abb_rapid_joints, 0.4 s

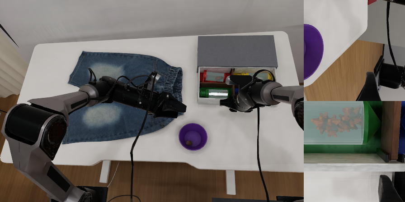R joints 21 118 -56 -15 21 38, 348 -189 35, 20 -1 -98, -4 -100 0, 22. L joints -17 107 -53 -78 64 44, 265 27 205, -14 -88 -45, -2 -45 89, 53. Camera 1 1 856, 41 15 -90, 5 -99 -14
T_ROB_R: MoveAbsJ [21.1,118.3,-56.3,-15.1,20.6,37.9], vmax, fine, tool0;
T_ROB_R: g_MoveTo 21.8;
T_ROB_L: MoveAbsJ [-16.8,106.7,-52.8,-78.2,63.5,43.7], vmax, fine, tool0;
T_ROB_L: g_MoveTo 53.3;

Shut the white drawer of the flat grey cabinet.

T_ROB_R: MoveAbsJ [18.2,123.3,-67.6,-10.4,26.4,30.3], vmax, fine, tool0;
T_ROB_R: g_MoveTo 0.0;
T_ROB_L: g_MoveTo 54.3;
